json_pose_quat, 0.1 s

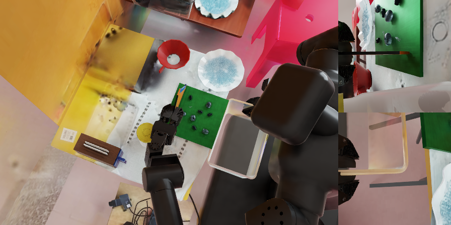R 89 -248 -77, 64 13 -76, 2 -99 -16, 6. L 363 -93 93, -3 -87 -50, 100 -3 0, 4. Camera 252 300 1317, 10 -29 -95, -95 -32 0
{"right": {"position": [0.089, -0.248, -0.077], "rotation": [0.078, -0.938, 0.020, -0.338], "gripper": 0.006}, "left": {"position": [0.363, -0.093, 0.093], "rotation": [0.348, 0.621, 0.602, -0.360], "gripper": 0.004}}

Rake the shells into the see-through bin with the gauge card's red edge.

{"right": {"position": [0.101, -0.247, -0.075], "rotation": [0.079, -0.936, 0.020, -0.342], "gripper": 0.000}, "left": {"position": [0.359, -0.094, 0.092], "rotation": [0.345, 0.624, 0.601, -0.360], "gripper": 0.000}}
